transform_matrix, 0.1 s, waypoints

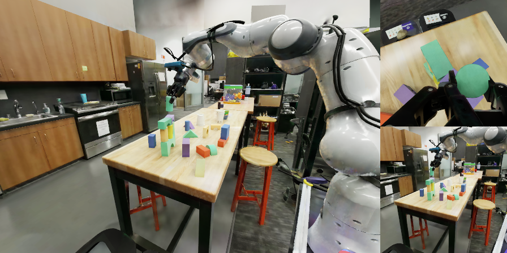R 712 -23 270, 11 59 -80, 99 -16 1, 34. Camera 146 496 373, 60 -74 -31, -77 -63 0
matrix: 0.122 0.987 0.105 0.712 0.789 -0.161 0.593 -0.023 0.602 0.011 -0.798 0.270; gripper: 0.034

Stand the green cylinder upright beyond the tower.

matrix: 0.234 0.957 0.171 0.743 0.763 -0.290 0.577 -0.069 0.602 -0.004 -0.798 0.275; gripper: 0.000
